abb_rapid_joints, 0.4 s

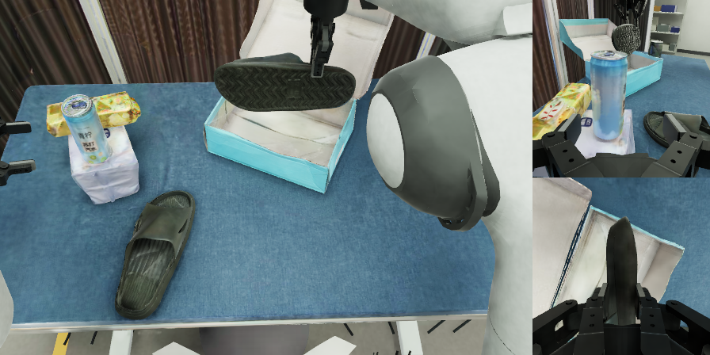R joints 22 31 -8 -84 8 104 53, 630 -54 234, -18 2 -98, -98 -8 18, 25. L joints 10 31 45 -123 -71 74 109, 427 446 193, 41 -87 -29, -90 -44 4, 84. Camera 3 -7 821, 53 4 -85, 8 -100 0
T_ROB_R: MoveAbsJ [21.6,30.8,-7.6,-83.8,8.3,104.4,52.7], vmax, fine, tool0;
T_ROB_R: g_MoveTo 25.5;
T_ROB_L: MoveAbsJ [10.0,30.7,45.3,-122.5,-70.6,74.0,109.2], vmax, fine, tool0;
T_ROB_L: g_MoveTo 83.7;

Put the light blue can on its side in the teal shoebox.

T_ROB_R: g_MoveTo 0.1;
T_ROB_L: MoveAbsJ [12.5,32.3,42.6,-119.9,-72.1,73.1,111.0], vmax, fine, tool0;
T_ROB_L: g_MoveTo 83.8;
